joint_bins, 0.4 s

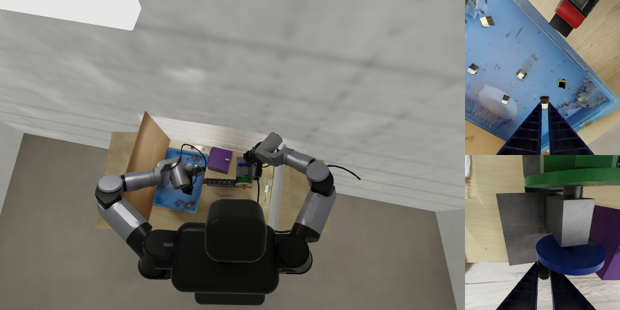R joints 94 -172 -86 -81 85 -52 -37, 433 -112 90, 0 17 -99, 2 99 17, 17. L joints -67 67 -82 -116 70 69 75, 287 225 80, -1 1 -100, -82 -57 0, 10. Camera 66 -12 1362, 30 0 -95, 2 -100 1

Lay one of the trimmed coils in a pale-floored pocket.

128 128 128 128 128 128 128 0 122 107 138 139 134 144 64 0
